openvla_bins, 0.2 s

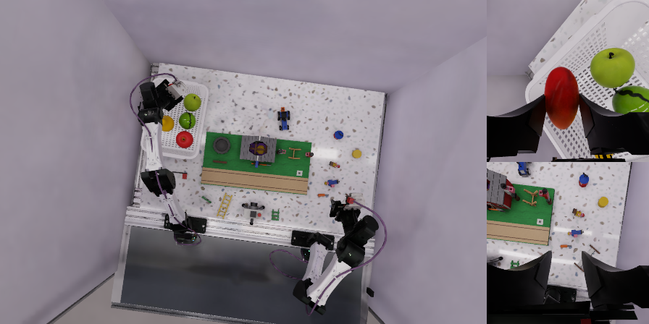R 385 157 1184, -1 -73 68, 100 -2 0, 52. L -327 -305 1319, 29 -61 74, 63 70 32, 56. Camera 1429, -1 -4 -100

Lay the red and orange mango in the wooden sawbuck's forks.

128 128 128 128 128 128 154 128 127 116 129 128 128 144
